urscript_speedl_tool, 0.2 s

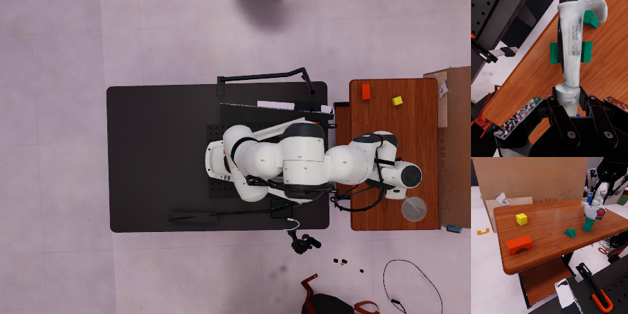R 502 1921 -110, 0 100 -1, 75 1 66, 37. Camera 2018, -3 100 -3, 100 3 0

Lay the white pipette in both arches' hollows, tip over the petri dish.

speedl(in_tool([0.000, 0.000, -0.002, 0.00, 0.00, 0.00]), a=5)
rq_move(255)
